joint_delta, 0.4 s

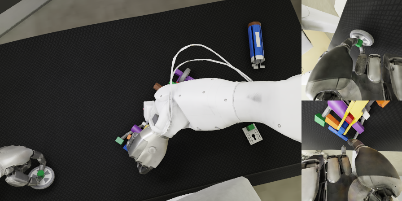R joints 105 -5 -50 83 -130 -50 29, 302 68 69, 3 27 -96, 62 -76 -19, 17, tips -41 -84 194, -38 -108 194, -20 -77 100, 0 -78 94, 18 -84 82. L joints 13 -74 63 89 -113 36 28, 325 374 59, -46 -25 -85, 89 -13 -44, 15, tips -41 84 191, -41 109 192, -22 77 101, -3 78 96, 16 84 85. Camera 239 62 940, 25 -6 -97, -24 -97 0

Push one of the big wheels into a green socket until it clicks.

R500500500500500500500501i500500500r500500500l500500500 L565511458491448545503485r500500500
